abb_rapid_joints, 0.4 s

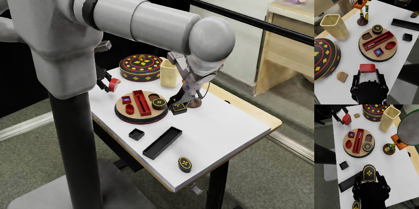R joints 88 73 -128 -112 43 14 25, 312 -192 121, 12 52 -85, 97 -23 0, 52. L joints 46 35 4 -122 4 24 -29, 241 176 61, 45 -48 -75, -76 -64 -4, 57. Camera -359 -932 783, 51 66 -55, 79 -61 0
T_ROB_R: MoveAbsJ [87.8,72.7,-128.5,-111.9,42.5,14.2,25.1], vmax, fine, tool0;
T_ROB_R: g_MoveTo 52.0;
T_ROB_L: MoveAbsJ [45.5,35.1,3.5,-122.3,3.8,24.1,-28.9], vmax, fine, tool0;
T_ROB_L: g_MoveTo 57.3;

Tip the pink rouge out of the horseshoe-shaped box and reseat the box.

T_ROB_R: g_MoveTo 10.8;
T_ROB_L: MoveAbsJ [48.1,33.4,1.7,-121.9,1.6,22.6,-28.5], vmax, fine, tool0;
T_ROB_L: g_MoveTo 16.1;
